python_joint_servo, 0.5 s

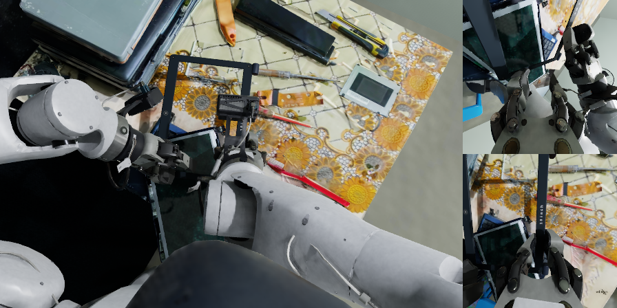R joints 42 -98 -34 -105 85 42 -13, 388 138 91, 56 33 -76, 46 -89 -4, 16. L joints 70 22 -66 -138 -83 26 -24, 283 199 126, 22 -57 -79, 46 -65 60, 37. Camera 179 30 843, 23 14 -96, 52 -85 0
right.servo_j([0.736, -1.713, -0.587, -1.827, 1.482, 0.732, -0.221])
right.gripper.move(0.016)
left.servo_j([1.214, 0.376, -1.157, -2.413, -1.452, 0.456, -0.423])
left.gripper.move(0.037)

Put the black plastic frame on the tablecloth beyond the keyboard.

right.servo_j([0.495, -1.996, -0.672, -1.143, 1.513, 0.785, -0.095])
right.gripper.move(0.000)
left.servo_j([1.075, 0.317, 0.146, -2.289, -0.535, -0.940, 0.006])
